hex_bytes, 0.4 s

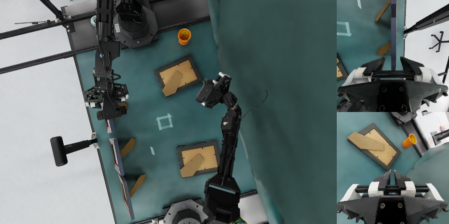R 167 856 169, -35 69 63, 44 -47 76, 7. L -236 778 61, -20 89 -40, -92 -31 -23, 51. Camera 940, 0 100 4, 100 0 0

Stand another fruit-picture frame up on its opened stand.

800800800800800800E7888E51C5B29EB6A3AA2009
